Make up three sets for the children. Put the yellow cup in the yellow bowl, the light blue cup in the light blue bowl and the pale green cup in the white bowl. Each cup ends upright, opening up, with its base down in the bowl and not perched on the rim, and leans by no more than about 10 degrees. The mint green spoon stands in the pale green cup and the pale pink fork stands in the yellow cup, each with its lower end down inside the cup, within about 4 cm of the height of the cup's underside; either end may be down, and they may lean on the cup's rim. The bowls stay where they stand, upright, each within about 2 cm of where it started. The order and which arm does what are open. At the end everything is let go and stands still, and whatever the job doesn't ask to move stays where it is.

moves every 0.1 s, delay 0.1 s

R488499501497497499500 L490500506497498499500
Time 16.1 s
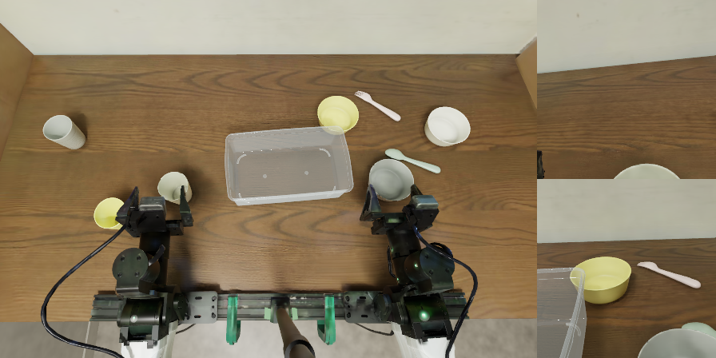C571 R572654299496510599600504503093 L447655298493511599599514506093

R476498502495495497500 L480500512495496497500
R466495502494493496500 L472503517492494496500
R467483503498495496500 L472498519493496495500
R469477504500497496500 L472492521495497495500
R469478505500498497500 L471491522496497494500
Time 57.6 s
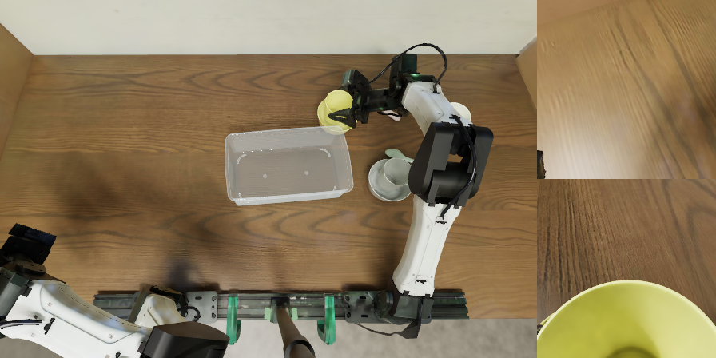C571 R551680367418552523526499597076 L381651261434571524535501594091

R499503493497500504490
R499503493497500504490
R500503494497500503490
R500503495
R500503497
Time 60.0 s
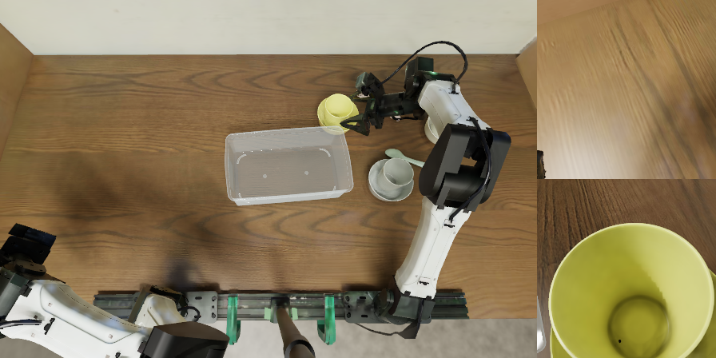C571 R561678361421558521533511594087 L381651261434571524535501594091

R544484510506509485470
R544488511505510484480
R543488513504510484490
R544487515504511484500
R542485518505510485500
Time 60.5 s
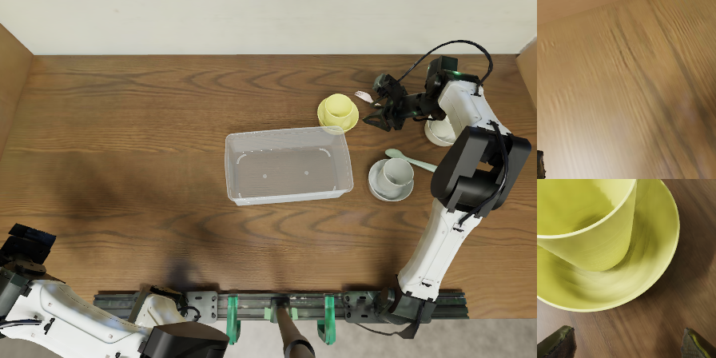C571 R577683361437573526546508588052 L381651261434571524535501594091

R539483520506509486500
R534482521506508488500
R523483517506505492500
R520486516505504494500
R518489515505503495500
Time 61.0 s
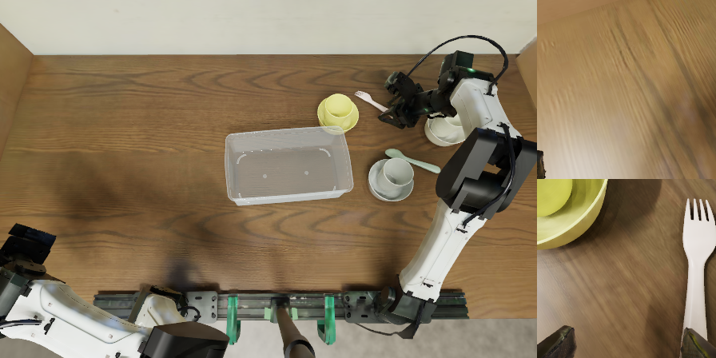C571 R588683364452582531555501583052 L381651261434571524535501594091

R518490515505504495500
R516493513504503496500
R515493513504503496500
R514493514505502496500
R514492514505503497500
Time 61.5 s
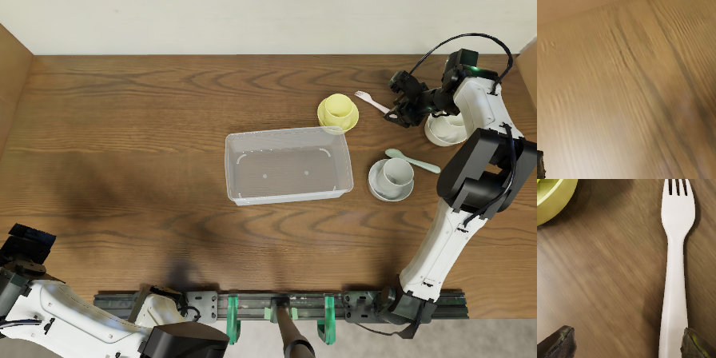C571 R593684364458585531559499581052 L381651261434571524535501594091

R514491515505502497500
R511490515505502498500
R508489514506501498500
R506489512505500499500
R505489512506500500500
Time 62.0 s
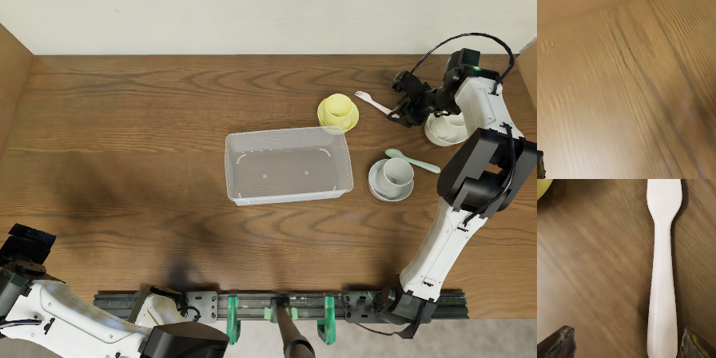C571 R595685365462587532561498579052 L381651261434571524535501594091

R504488513506500500500
R504489512506500500500
R504490511505499500500
R502493507503499501500
R500496504
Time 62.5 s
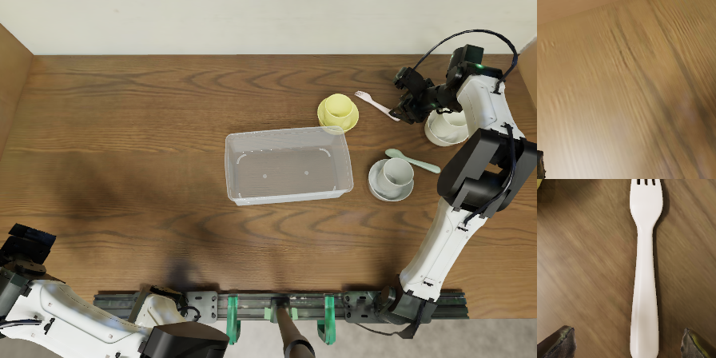C571 R597683368463586535561494579052 L381651261434571524535501594091

R497499500
R497501499
R497501499
R498500499
hold
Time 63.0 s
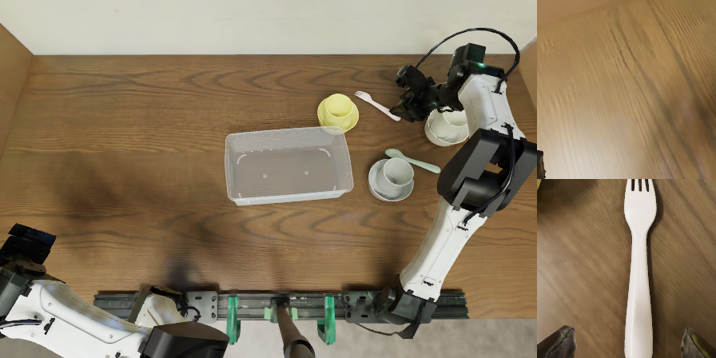C571 R597682368462585536561494579052 L381651261434571524535501594091

hold
hold
R502508499499500500500
R505517497497501501500
R505527499495501502500
R506530501495501502500
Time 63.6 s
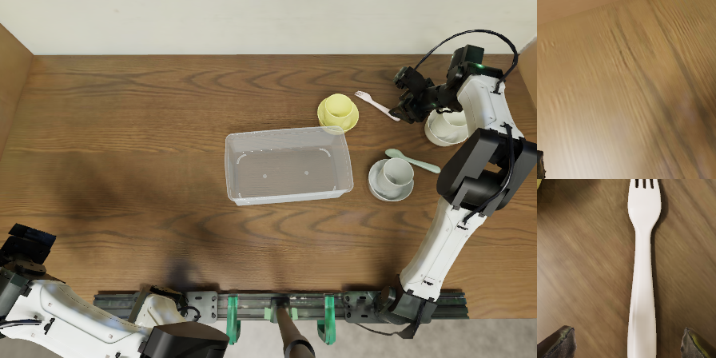C571 R597685368461585534561496579052 L381651261434571524535501594091

R505527502495501501500
R503515502
R504509503
R504507504
R503509504
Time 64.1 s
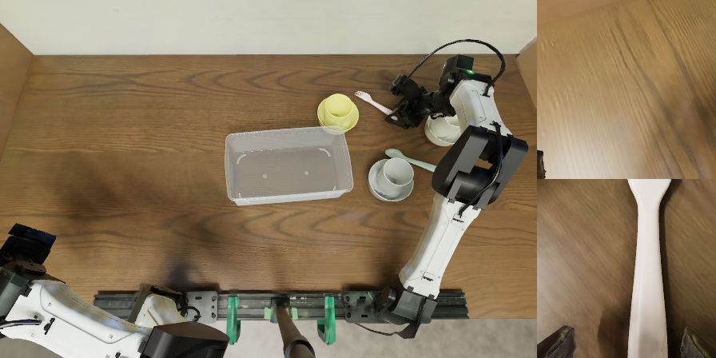C571 R598694368459586530561502579052 L381651261434571524535501594091

R503512503
R504511504500501500500
R504510503
R503510503
R503510502
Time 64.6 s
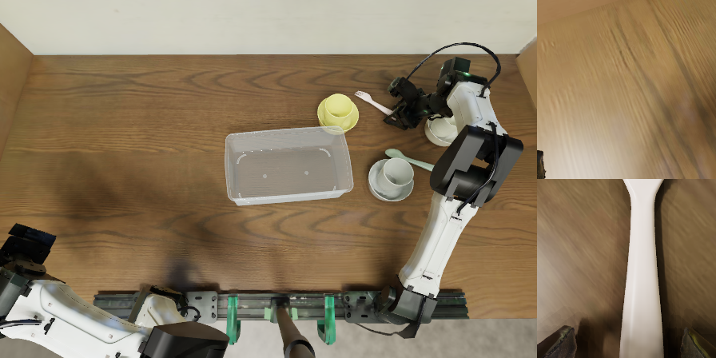C571 R598697369459586530561502579052 L381651261434571524535501594091

R503510502
R503509500
R503509499
R503509499
R503509499
R503509498
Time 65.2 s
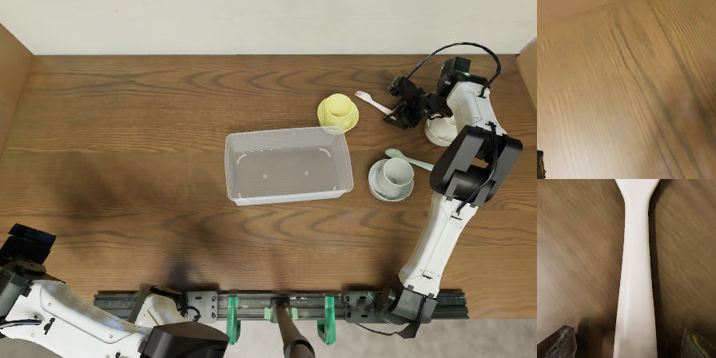C571 R598697370459586531561501579052 L381651261434571524535501594091

R502509498
R502509497
R502509497497500499500
R502509497497500499487
R501509496497500499488
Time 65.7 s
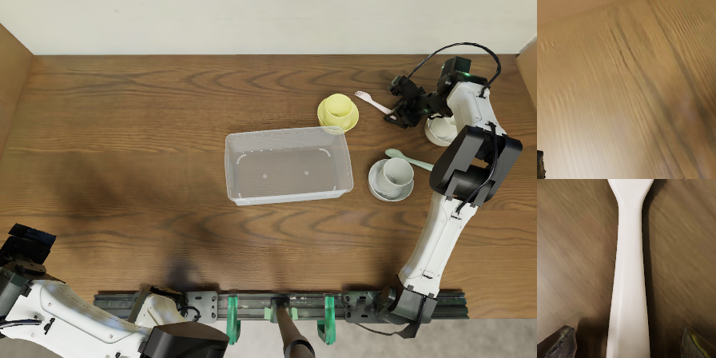C571 R599697371458585532561500579049 L381651261434571524535501594091

R501510494497500499482
R500510494496500499487
R500510493496500499465
R499509494497500499471
R498508494496500499483
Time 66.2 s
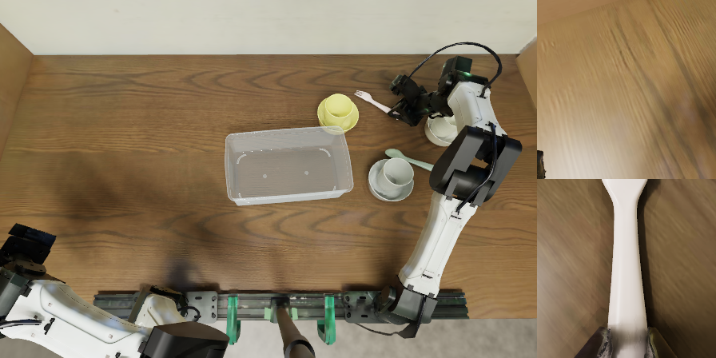C571 R599697372459585533561499579018 L381651261434571524535501594091

R498508492496500500483
R498493496496501500483
R498479498496502500490
R494470500494508503490
R491461504495514504490
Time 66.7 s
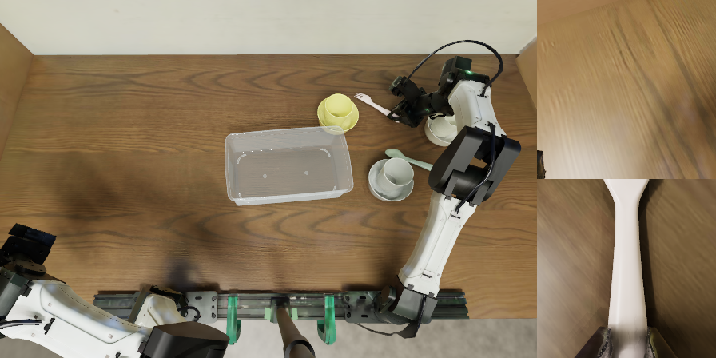C571 R599696369458587527562506578018 L381651261434571524535501594091

R486457507495519506490
R482454508495522508490
R478449509495523508490
R476444509495524508490
R476438509496524508490
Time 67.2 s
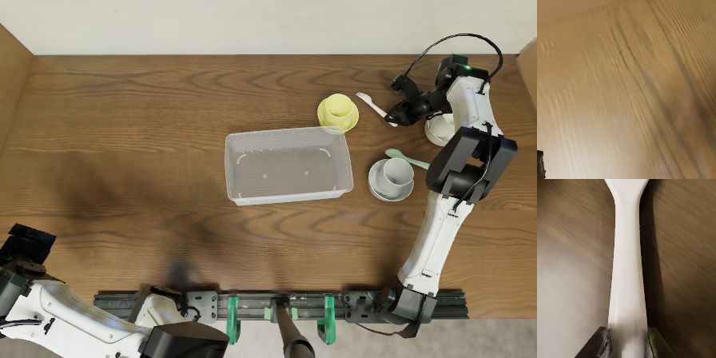C571 R595695366456588520576525559018 L381651261434571524535501594091

R476434510497524508490
R477431511498524508490
R476429512499525508490
R482433514504518506490
R480431512504518507490
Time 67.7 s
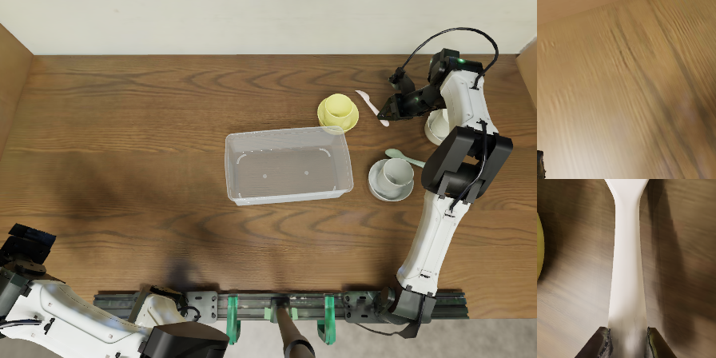C571 R588689365454588516587540529018 L381651261434571524535501594091

R478432509502519509490
R473431507500521510490
R470430507499522511490
R469429506499522512490
R470429507499523512490
